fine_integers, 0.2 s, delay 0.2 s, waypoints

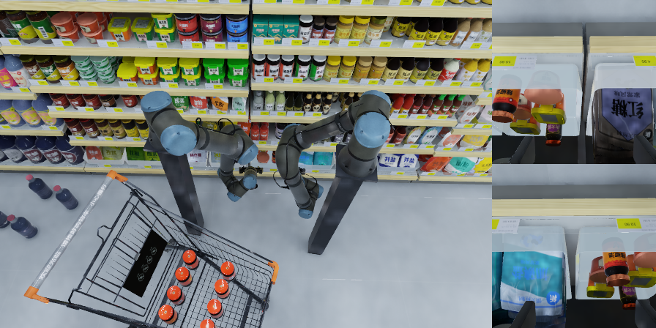R 372 -181 208, 74 10 -67, -14 99 -1, 87. L 335 79 208, 74 10 -67, -14 99 -1, 88. Camera -821 -81 1951, 56 9 -83, 16 -99 0
37178,-18109,20776,-1607,22997,631,8705,33488,7910,20826,-1616,22996,643,8760

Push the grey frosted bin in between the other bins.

done
